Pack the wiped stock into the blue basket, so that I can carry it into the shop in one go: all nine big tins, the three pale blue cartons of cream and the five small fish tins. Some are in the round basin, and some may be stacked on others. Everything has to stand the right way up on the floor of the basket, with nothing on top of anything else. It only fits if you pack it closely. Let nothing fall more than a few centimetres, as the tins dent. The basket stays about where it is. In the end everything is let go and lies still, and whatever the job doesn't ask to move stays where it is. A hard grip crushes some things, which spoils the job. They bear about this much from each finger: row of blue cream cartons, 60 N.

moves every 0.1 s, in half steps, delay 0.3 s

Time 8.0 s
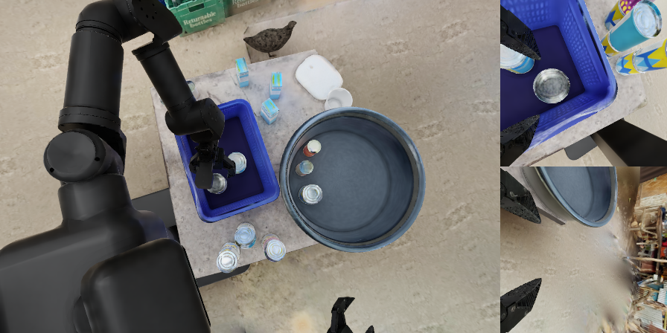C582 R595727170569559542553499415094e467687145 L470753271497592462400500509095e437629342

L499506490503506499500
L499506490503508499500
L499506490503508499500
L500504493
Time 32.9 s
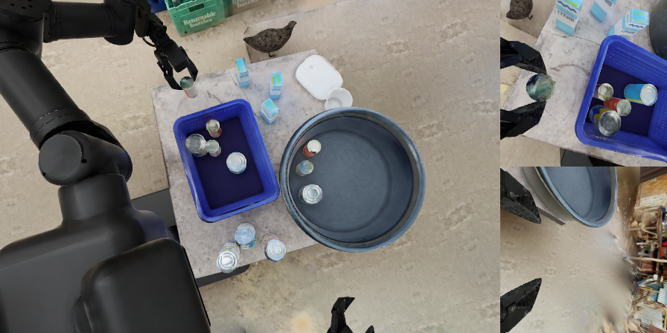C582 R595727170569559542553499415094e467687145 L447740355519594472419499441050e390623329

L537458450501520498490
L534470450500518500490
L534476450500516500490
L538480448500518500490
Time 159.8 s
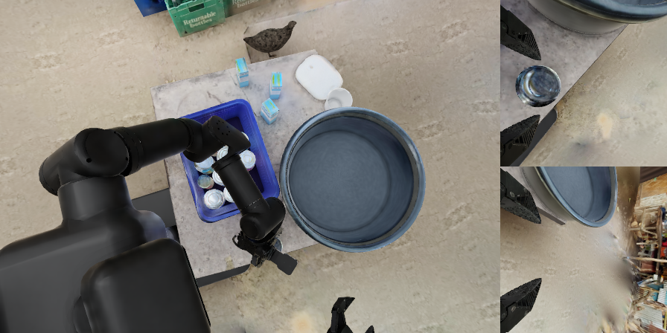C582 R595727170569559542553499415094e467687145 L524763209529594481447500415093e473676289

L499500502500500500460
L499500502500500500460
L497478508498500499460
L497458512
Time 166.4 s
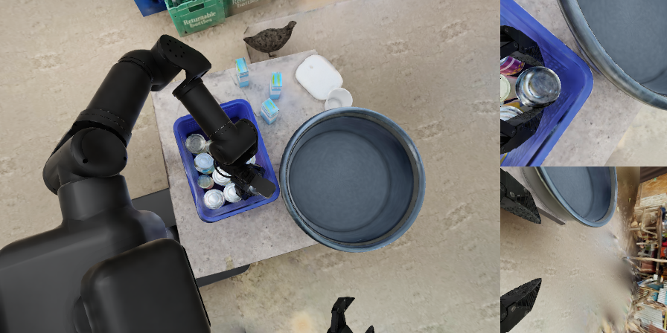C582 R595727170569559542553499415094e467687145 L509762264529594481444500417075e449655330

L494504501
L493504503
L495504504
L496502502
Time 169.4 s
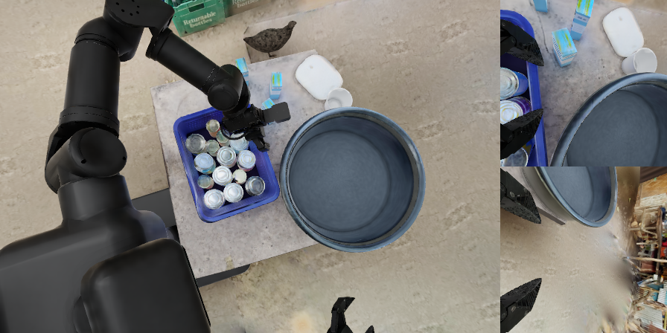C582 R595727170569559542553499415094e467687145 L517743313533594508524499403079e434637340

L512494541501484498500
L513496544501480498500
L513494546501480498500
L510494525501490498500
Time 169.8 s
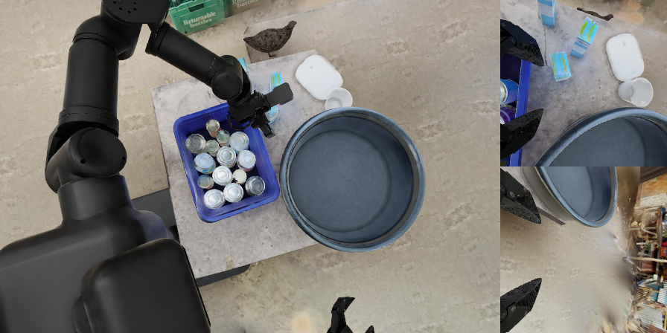C582 R595727170569559542553499415094e467687145 L519742324531594513541500409079e433636341

L510496521501492498500
L512500522501490498500
L512500522501488498500
L511498516499492497500
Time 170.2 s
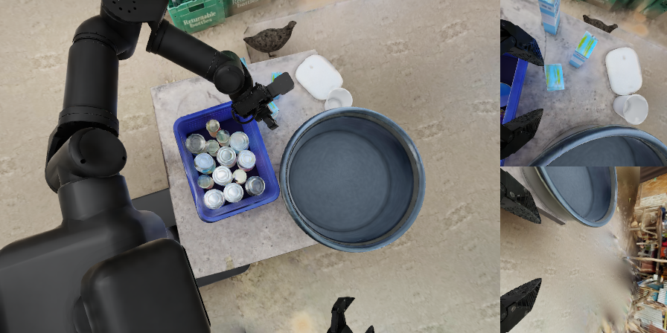C582 R595727170569559542553499415094e467687145 L520742331529594517550500413079e433636341

L508498514499494497500
L506498513500494500500
L506498513500492500500
L509498513499494497500
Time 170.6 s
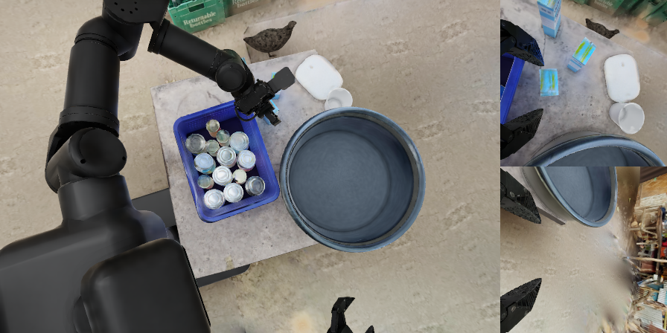C582 R595727170569559542553499415094e467687145 L521742335528594519555500416079e434636340

L510498511499496497500
L506498506
L503498502
L506498499
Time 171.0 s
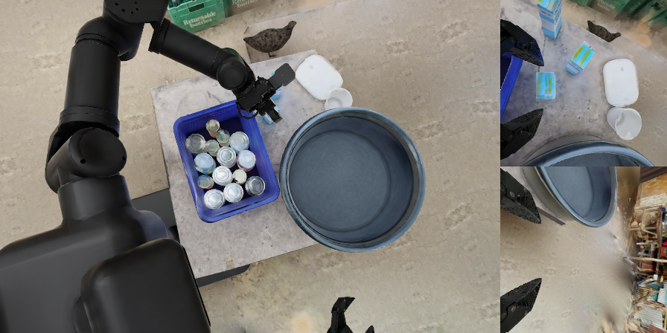C582 R595727170569559542553499415094e467687145 L522743337528594520558500419079e434636340

L506498499
L506498499
L504498500
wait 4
L502514501
L502524504
L498526503
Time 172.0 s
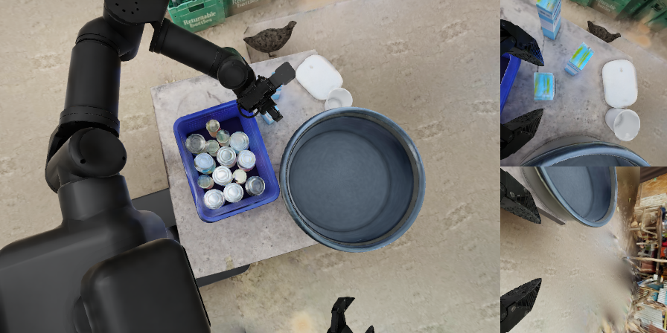C582 R595727170569559542553499415094e467687145 L522743338528594520559500419079e434637340

L494524501
L496522500
L496520500
L496518500
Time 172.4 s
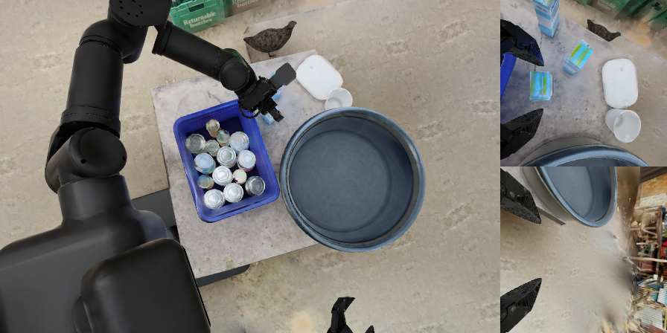C582 R595727170569559542553499415094e467687145 L523746338529594520559499419079e436638340

L496514500
L494514498
L494514501
L494512501
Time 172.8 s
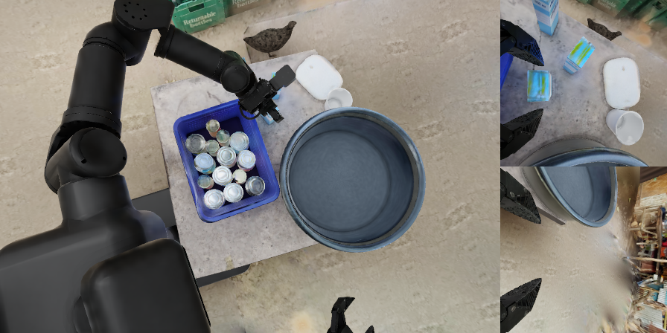C582 R595727170569559542553499415094e467687145 L524749338528594520559499419079e437640339

L496506500501500503460
L496502500502500501460
L497502498500502500460
L496502500500502500460
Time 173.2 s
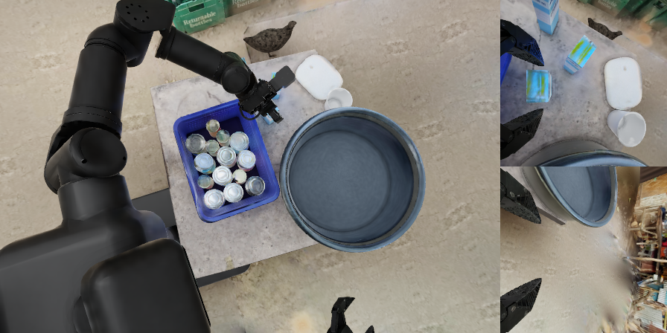C582 R595727170569559542553499415094e467687145 L524750338528594520559499419076e437640339

L494502501501500503460
L493502503501500503460
L494502501
L497502501
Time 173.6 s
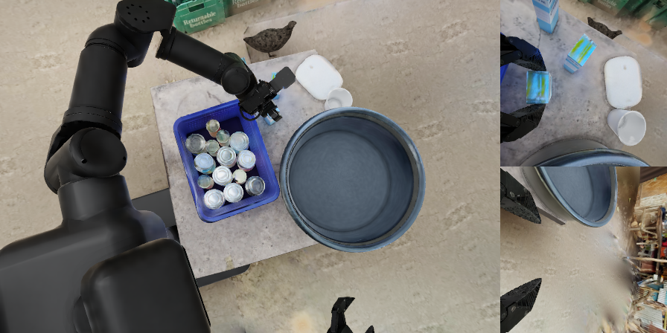C582 R595727170569559542553499415094e467687145 L524750338528594520559499419057e437641339

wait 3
L497478501
L497456501
L506438502499512497490
L516432501500526496490
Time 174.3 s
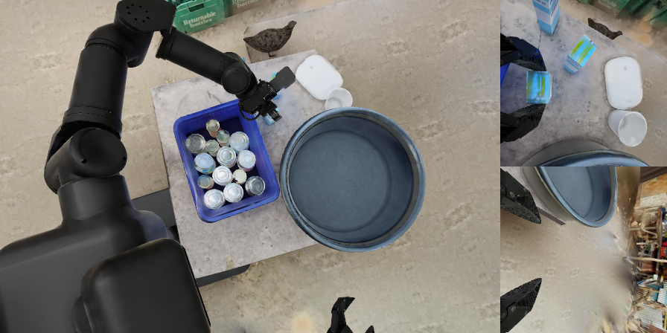C582 R595727170569559542553499415094e467687145 L523750338527594520559500419057e437640339

L512432503500534496490
L511430502500536496490
L507430504502534497490
L507430500500534496490
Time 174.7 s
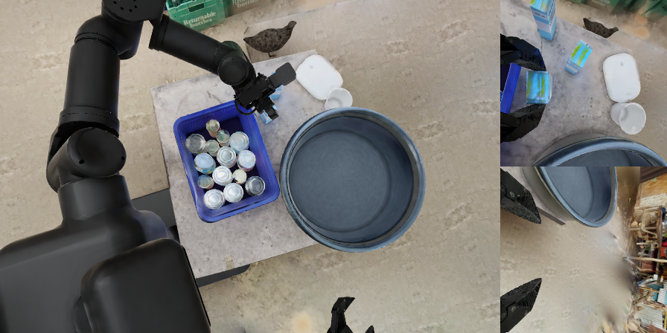C582 R595727170569559542553499415094e467687145 L521741337528595516548500412057e434634341

L505430496500536496490
L503430499500536496490
L500432496500536496490
L496432495500536496490
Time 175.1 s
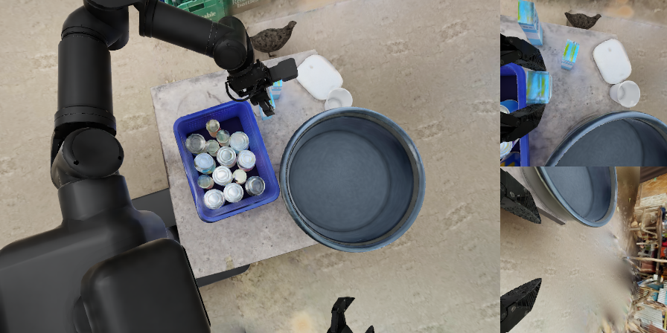C582 R595727170569559542553499415094e467687145 L520731337531595508526500404057e431628342

L494434491500536496490
L491436492500536496490
L487438487500536496490
L482440487500536496490
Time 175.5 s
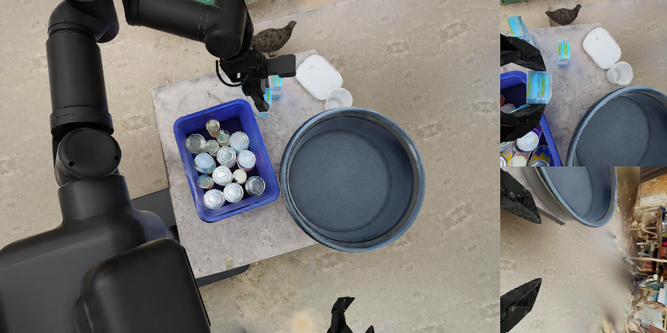C582 R595727170569559542553499415094e467687145 L517718335532595498496499400057e426622343

L477444483500536496490
L473448483502536497490
L469456478502538497490
L466460476500538496490
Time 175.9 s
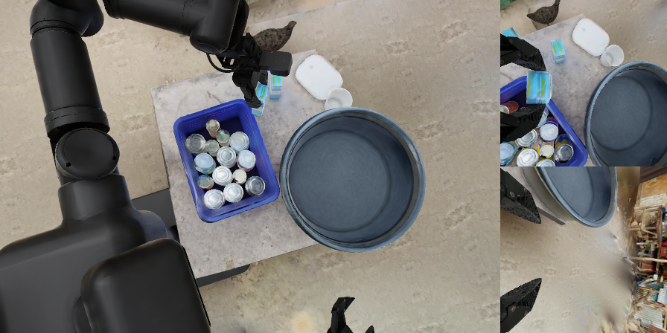C582 R595727170569559542553499415094e467687145 L513709333532594490473499404057e421617342

L456476472499538497490
L452488472500538500490
L450508471499538502490e461484483
L453520473500536500490e466490486
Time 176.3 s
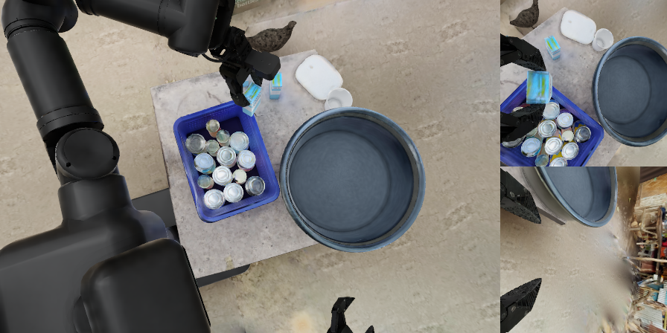C582 R595727170569559542553499415094e467687145 L504700329529594481446500416057e411610340

L463534476498536499490
L470542481498538499490
L475548487497534501490
L483544489499528502490
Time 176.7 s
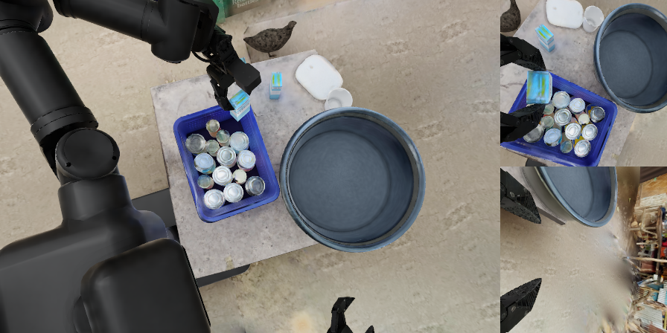C582 R595727170569559542553499415094e467687145 L495702324523594475425500434057e404606337

L492536490499522502490
L498518489497514501490
L502514494498512499490
L503514495499512497490
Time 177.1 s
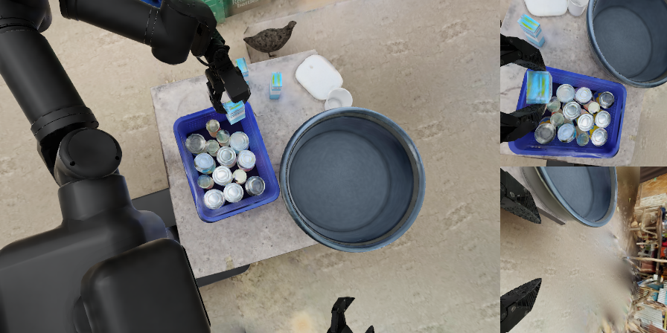C582 R595727170569559542553499415094e467687145 L491710323517594471413500450057e405607337

L500516493498512499490
L502514494498510499490
L503510495498510499490
L502510494498510499490
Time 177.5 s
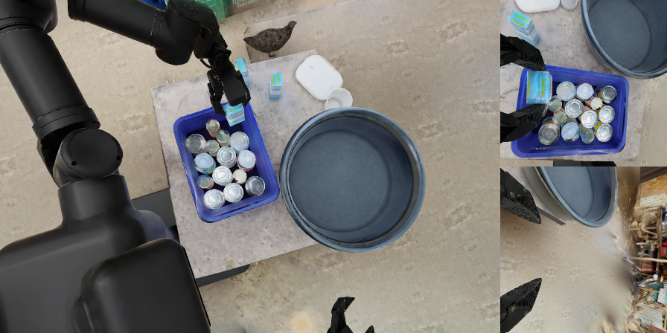C582 R595727170569559542553499415094e467687145 L490715322514594469409500459057e407609339

L502510494498510499490
L503510492500508500490
L504504493
L504500493
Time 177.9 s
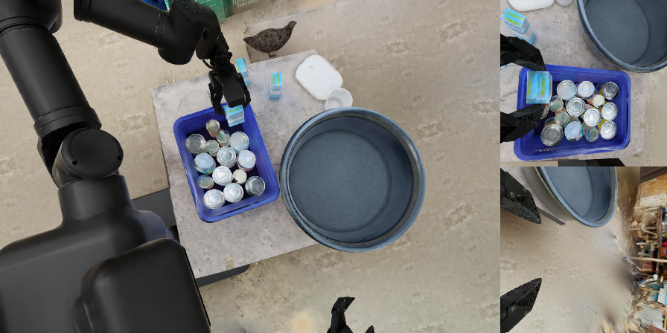C582 R595727170569559542553499415094e467687145 L490717322512594468406500465057e409610339

L503498495
L503498495
L502498497
L502498497
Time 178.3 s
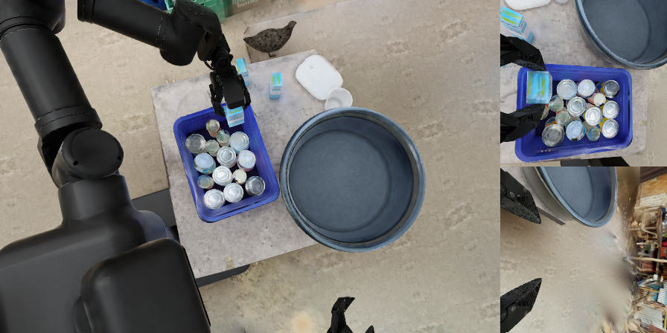C582 R595727170569559542553499415094e467687145 L490718322511594468406500467057e409611340

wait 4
L500528500498498499490
L502554501498496499490
L494572501
L494572498
L492572497
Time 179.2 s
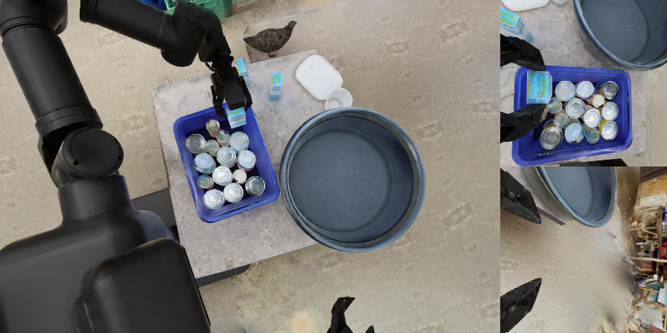C582 R595727170569559542553499415094e467687145 L491720321512594468406501467057e410612340

L490566496
L492546497
L492536497
L497534498
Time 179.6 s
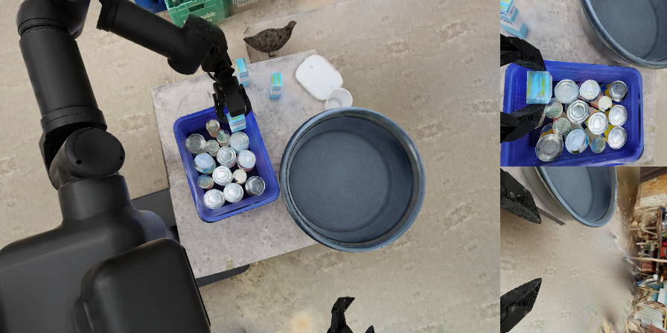C582 R595727170569559542553499415094e467687145 L491735321513594467406501466057e416618341

L493534496
L494522498
L496518502
L499518502
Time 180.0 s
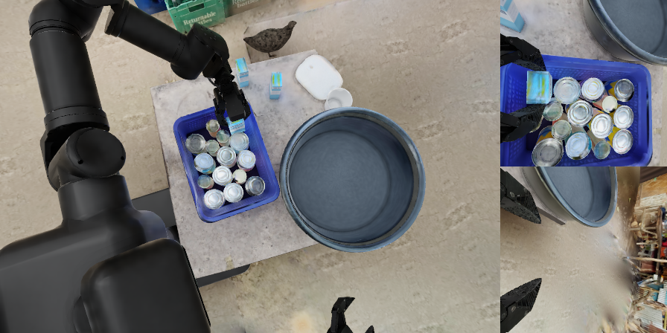C582 R595727170569559542553499415094e467687145 L490743320512594467406501466057e418622342

L497518501
L497516501
L498512503
L497510501
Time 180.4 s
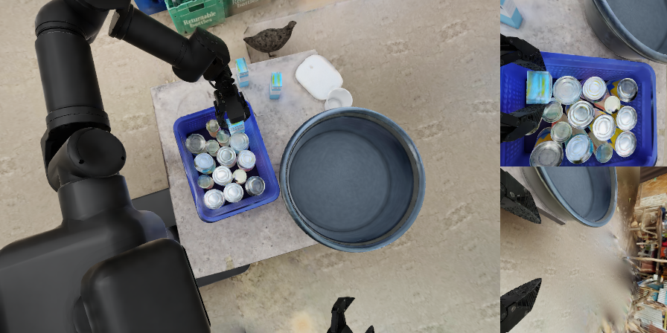C582 R595727170569559542553499415094e467687145 L490746320512594467406500466057e420624342

L497512501
L497510501
L499508502501500503517
L498506503502500501517
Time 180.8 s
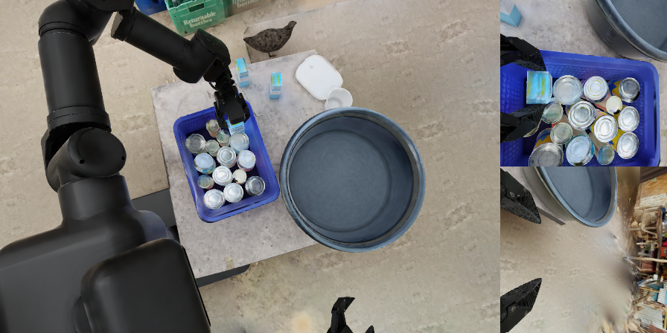C582 R595727170569559542553499415094e467687145 L490748320512594467406500466057e421625342

L501504503500498500515
L498502503500498500507
L497502505
L496502502
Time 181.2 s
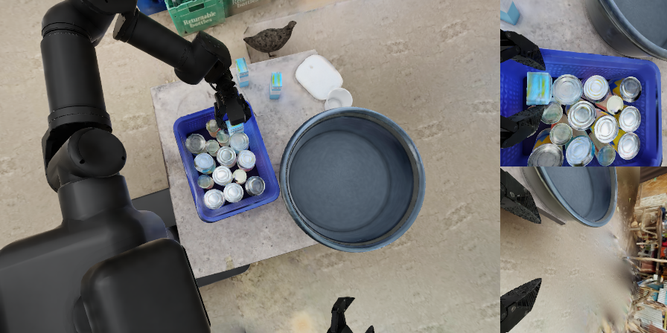C582 R595727170569559542553499415094e467687145 L490749320512594467406500466068e422626342

L496502502
L496502502
L496502502
hold
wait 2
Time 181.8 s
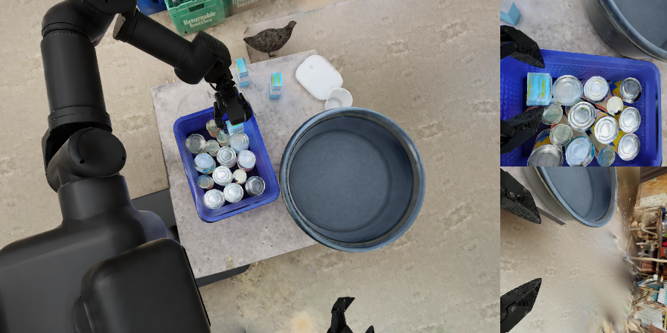C582 R595727170569559542553499415094e467687145 L490750320512594467406500466072e421626342

L499490502
L499478502
L503458499
L507444500
L510450514501488498500
L512460529501474498500
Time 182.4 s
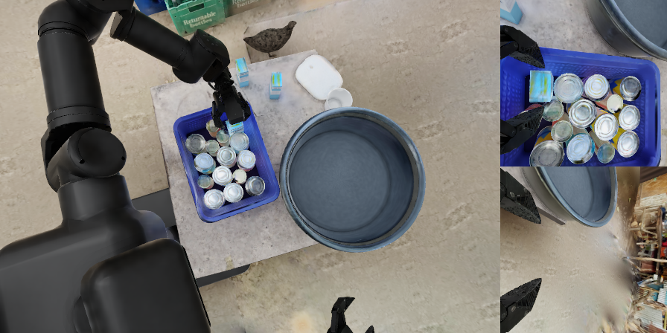C582 R595727170569559542553499415094e467687145 L488747320511594467406499465072e420624342

L511474542501466498507
L510484551501464498507
L510490556500462500505
L510492559501462498500
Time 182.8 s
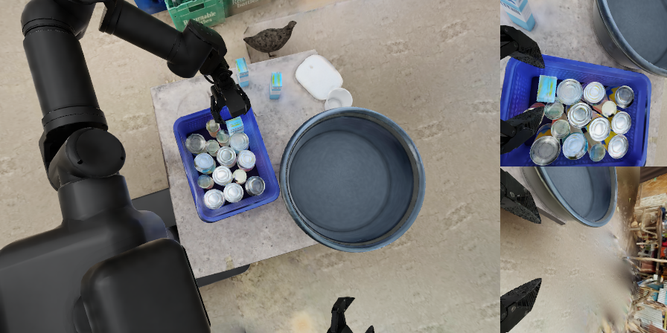C582 R595727170569559542553499415094e467687145 L489739324515594469411499454073e416619341

L513494558501462498500
L510498556500462500500
L510498556503464499500
L510498556503464499500
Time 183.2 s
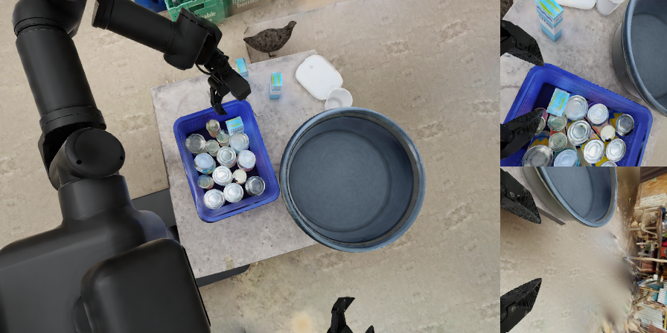C582 R595727170569559542553499415094e467687145 L491737334523594474427499431079e414617341

L510498556500462500500
L513500558501462498500
L514502556501464498500
L513502551500464500500
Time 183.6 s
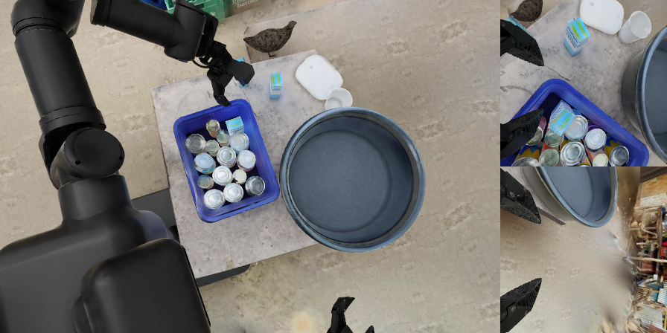C582 R595727170569559542553499415094e467687145 L492738345529594482449499414079e414617341

L513502553501462498500
L516502553501462498500
L513504553500464500500
L515504552499464497500
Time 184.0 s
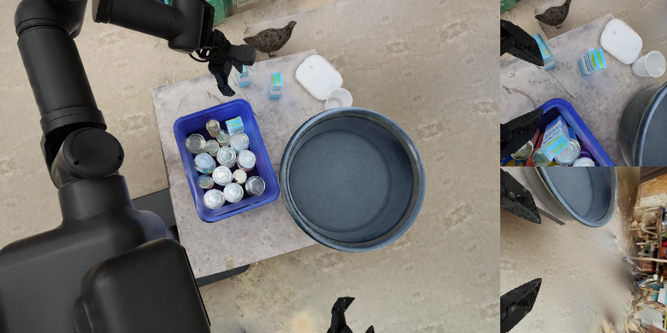C582 R595727170569559542553499415094e467687145 L492738355532594490471499404079e415617341

L513502532501478498500
L509502527501482498500
L513504527499478497500
L509504534501478498500
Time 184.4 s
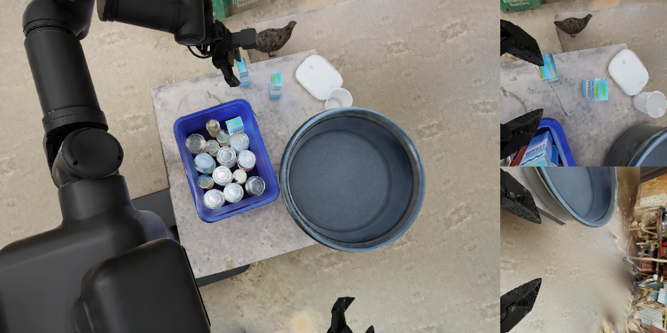C582 R595727170569559542553499415094e467687145 L494740367534594500500500400079e417619342

L510502518500488500500
L510502514500490500500
L512502515499488497500
L510504514499490497500
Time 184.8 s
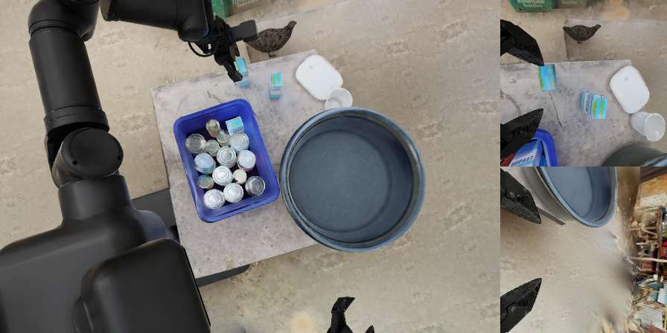C582 R595727170569559542553499415094e467687145 L494741372534594505514500401079e419621342

L509504513501492498500
L509504508500492500500
L507504507498492499500
L506504509498492499500
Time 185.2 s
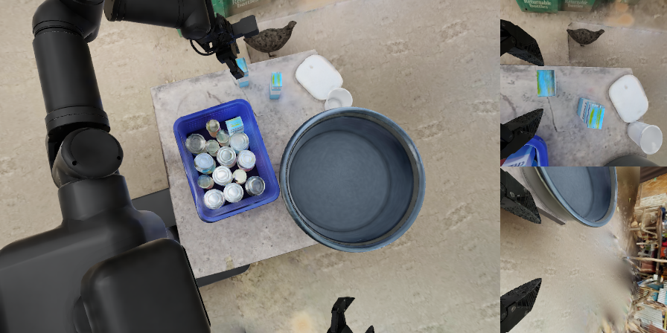C582 R595727170569559542553499415094e467687145 L495741375533594507521500402079e420622342

L508502510501494498500
L508502503
L508500498
L507500497
